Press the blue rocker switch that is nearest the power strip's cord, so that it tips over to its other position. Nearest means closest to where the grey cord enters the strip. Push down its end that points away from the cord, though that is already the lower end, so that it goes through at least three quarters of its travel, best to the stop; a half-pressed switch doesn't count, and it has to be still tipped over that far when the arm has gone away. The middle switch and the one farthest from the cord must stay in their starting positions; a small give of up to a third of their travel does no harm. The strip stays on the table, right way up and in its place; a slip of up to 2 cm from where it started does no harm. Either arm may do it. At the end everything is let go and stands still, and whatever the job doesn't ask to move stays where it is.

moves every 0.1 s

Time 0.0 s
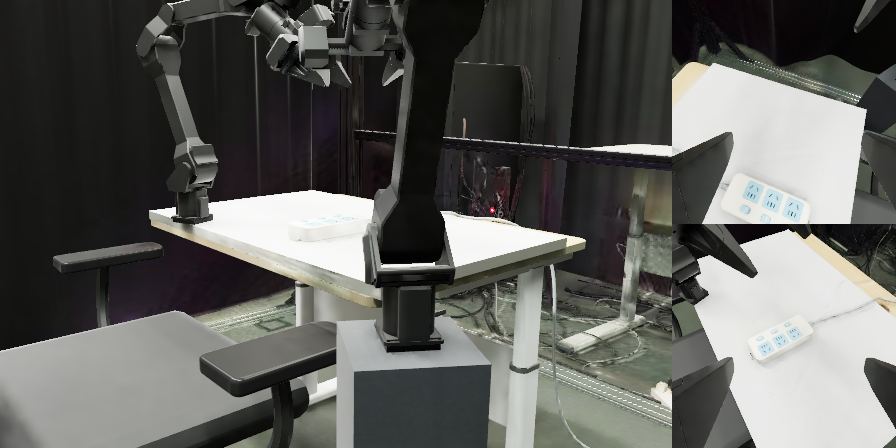C511 R508493500489563577599498516086 L501492531567564462452499412086

L505513502500499503500
L515547510498495512500
L522588523496491522500
L516613535493487529500
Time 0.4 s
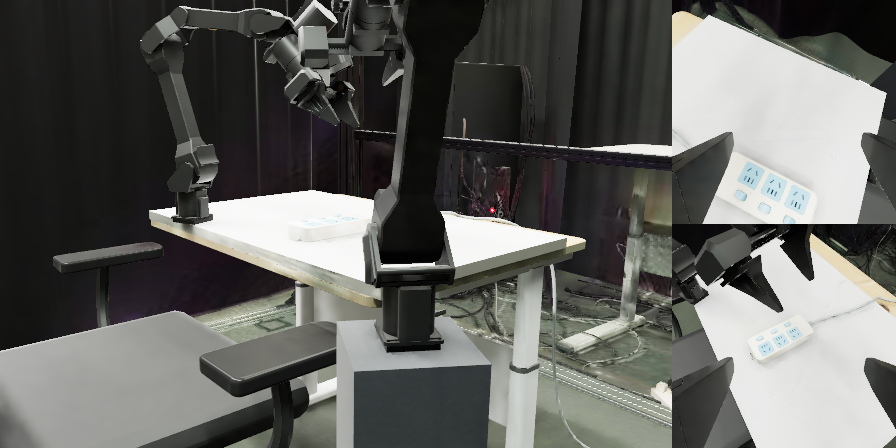C511 R508493500489563577599498516086 L506516538556575466462487409086

L502614542490485530500
L489595538489486526500
L487560524491490517500
L493523510496496507500
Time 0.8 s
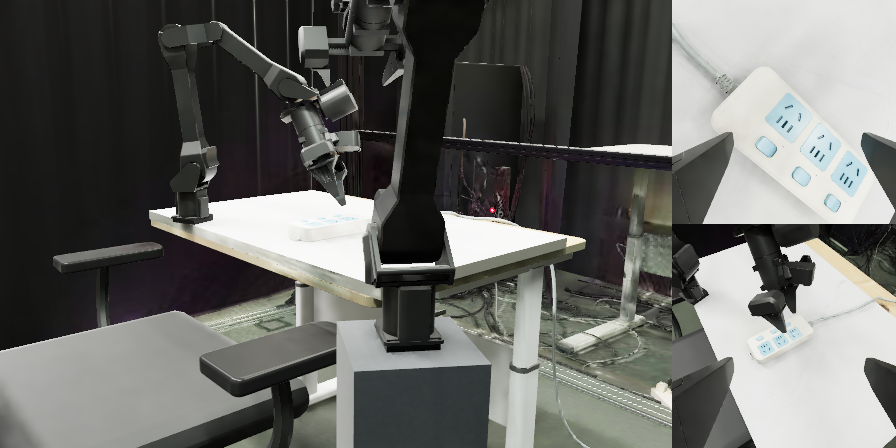C511 R508493500489563577599498516086 L502548550537586463485466407086

L499503502
hold
hold
hold
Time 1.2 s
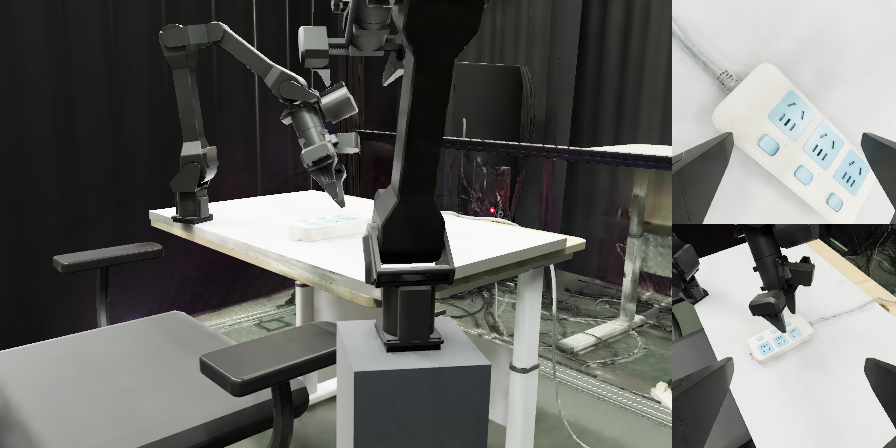C511 R508493500489563577599498516086 L502548551536586463486466407086

L500502501500499499460
L499503501500500499460
L498504502500500500460
L499504501500500500460
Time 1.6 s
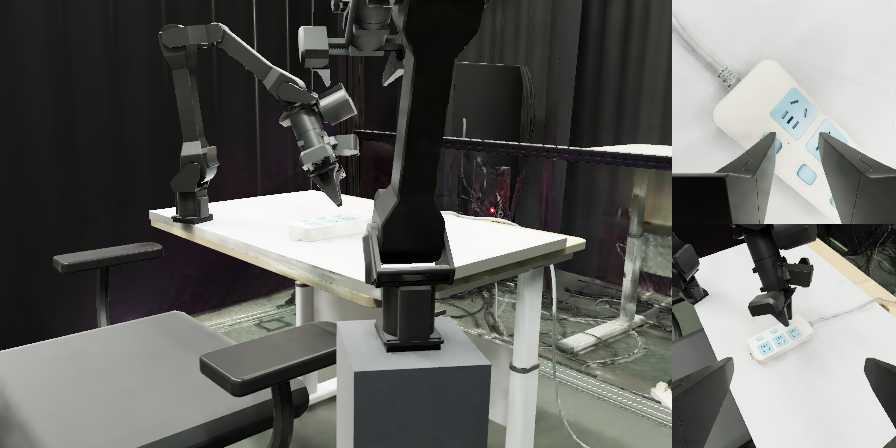C511 R508493500489563577599498516086 L501549551537585463486466407023

L499503501500500500471
L498504501500500500483
L498504502
L499505502
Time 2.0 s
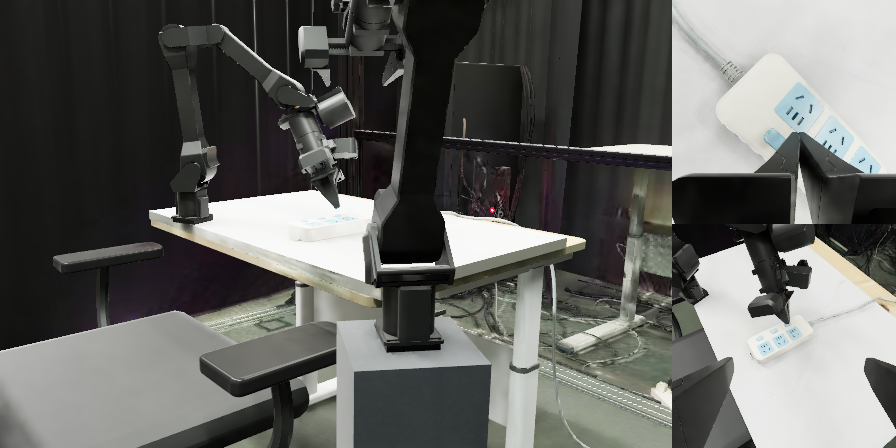C511 R508493500489563577599498516086 L501551552537585463486466407000

L500504502
L500504501
L500504500
L499505500
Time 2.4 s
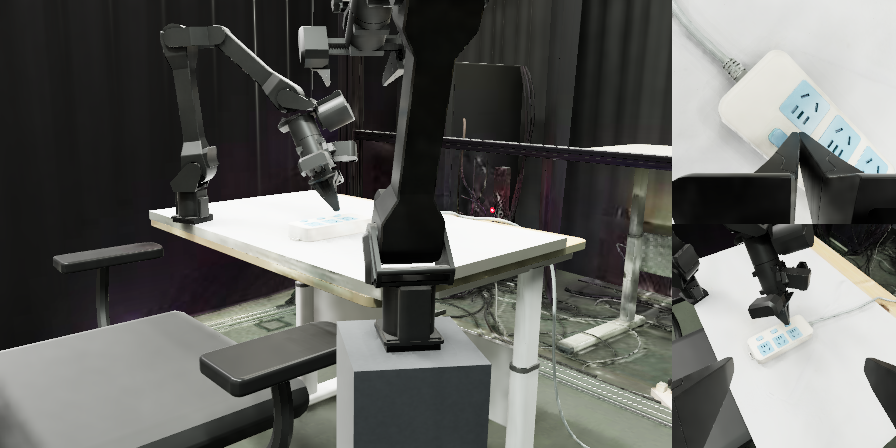C511 R508493500489563577599498516086 L501552552537585463486466407000

L499505500
L499505500
L501504500
L500505500
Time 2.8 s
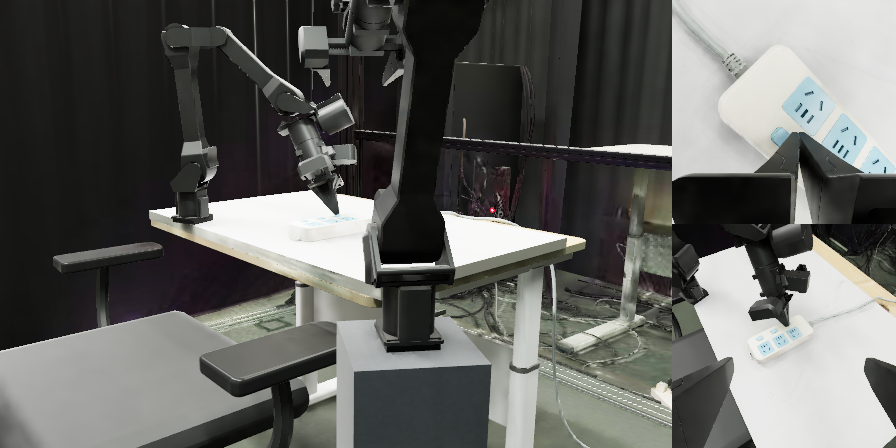C511 R508493500489563577599498516086 L501554552537585463486466407000

L500505500
L500505500
L500500500
L500500500
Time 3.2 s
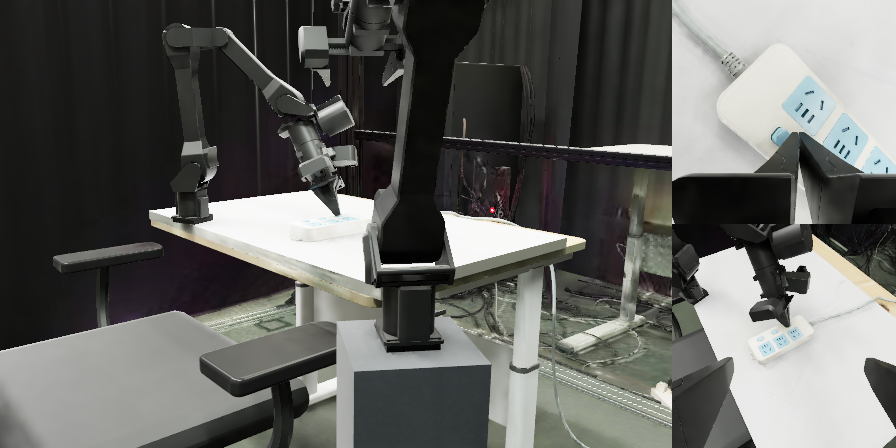C511 R508493500489563577599498516086 L501554552538585463485466407000

hold
hold
L500490500
L500479500
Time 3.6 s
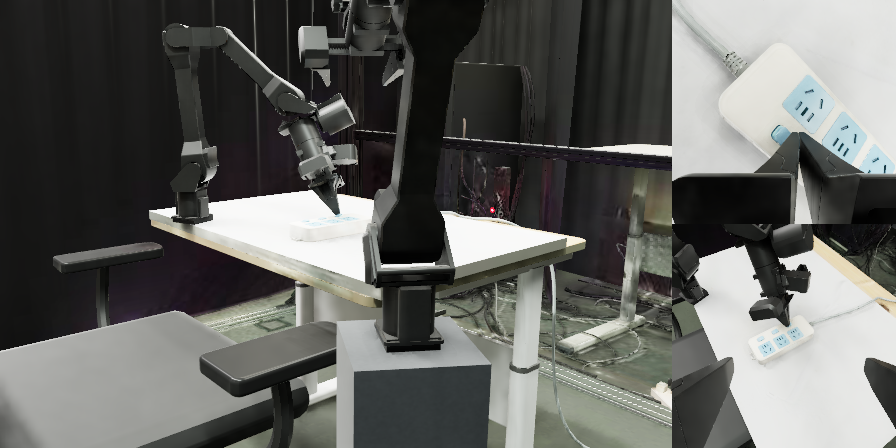C511 R508493500489563577599498516086 L501552552537585463486466407000

L499465507500500499540
L498456514500500499540
L498456517500500500540
L498460515500500500540
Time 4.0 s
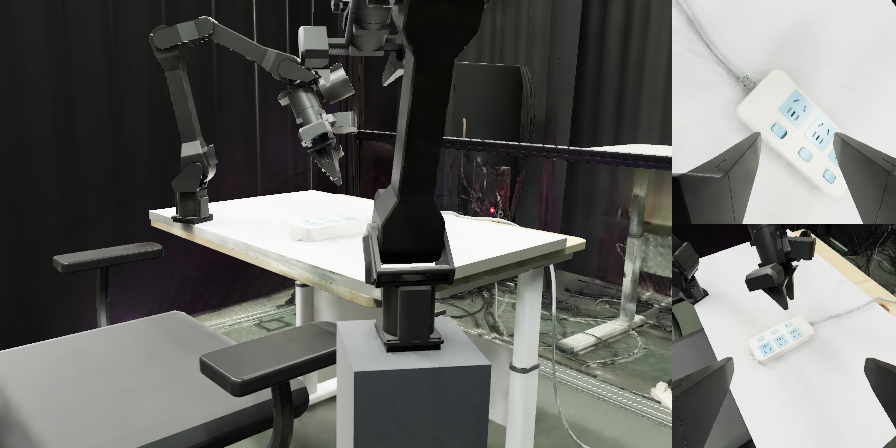C511 R508493500489563577599498516086 L501536557537585463486466407054

L499472510500500500537
L499481506500500500525
L499492503
L500497501
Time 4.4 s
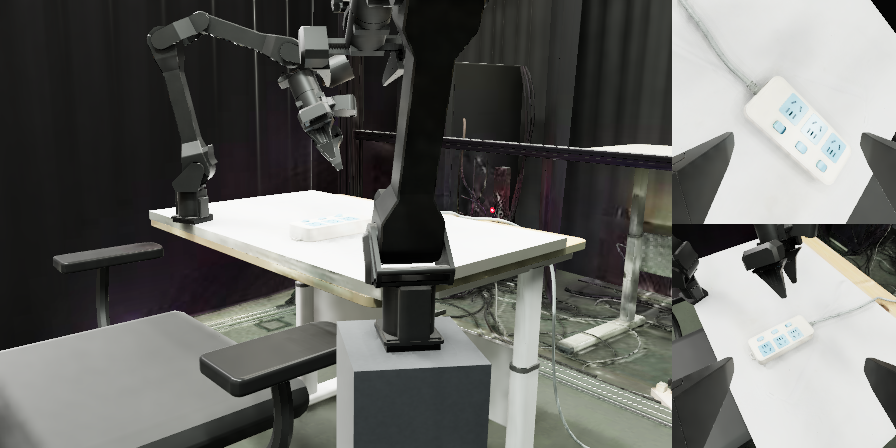C511 R508493500489563577599498516086 L501530559537585463486466407085

hold
hold
hold
hold
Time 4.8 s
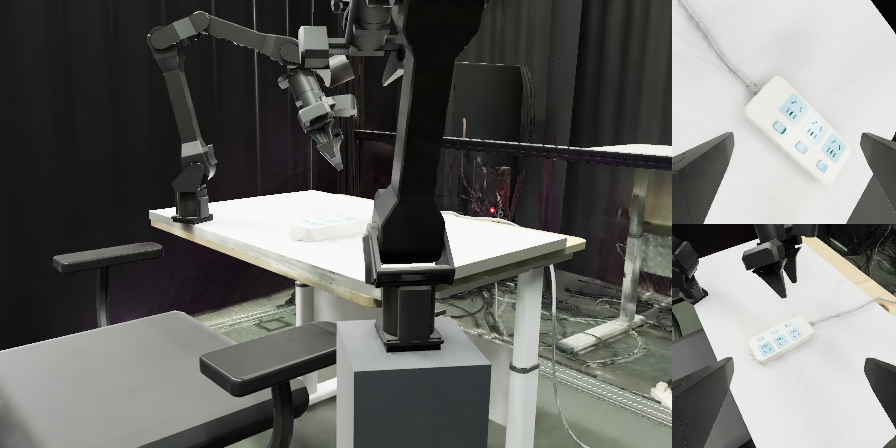C511 R508493500489563577599498516086 L501530559537585463486466407085

hold
hold
hold
hold
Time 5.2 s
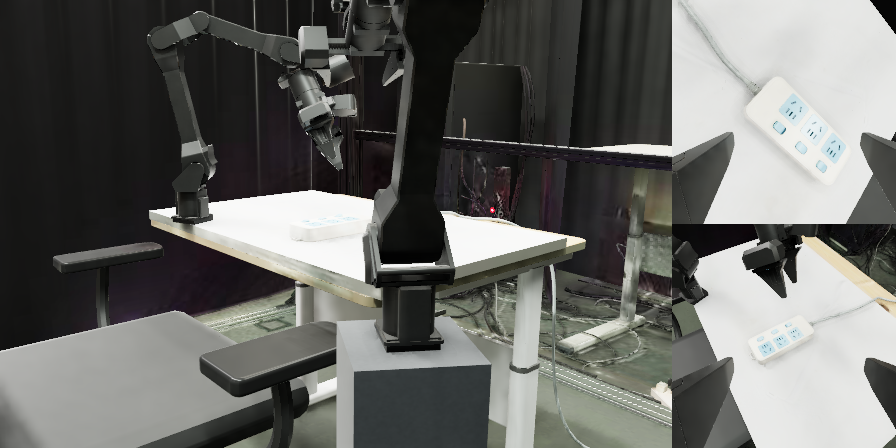C511 R508493500489563577599498516086 L501530559537585463486466407085

hold
hold
hold
hold
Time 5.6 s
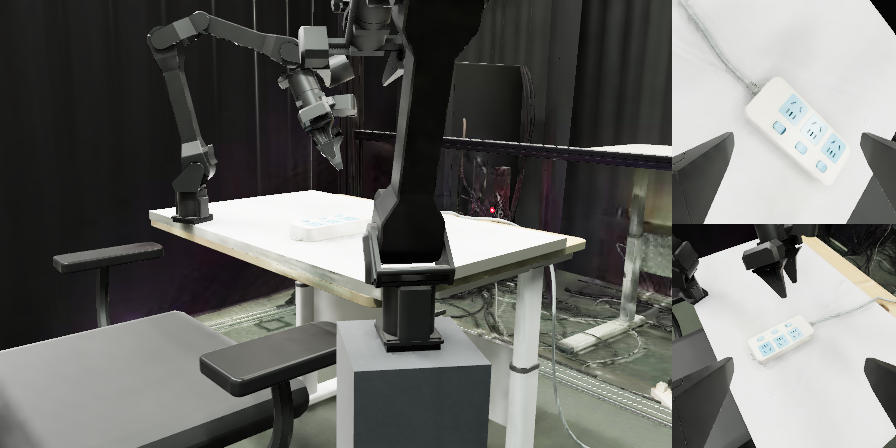C511 R508493500489563577599498516086 L501530559537585463486466407085

done
